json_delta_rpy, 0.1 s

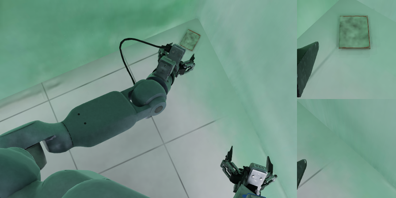R 296 -216 224, 80 10 -60, 13 -99 2, 101. L 536 81 84, 76 -7 -64, -7 -100 1, 78. Camera 132 14 1331, 16 8 -98, 41 -91 -1

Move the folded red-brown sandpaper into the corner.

{"done": true}
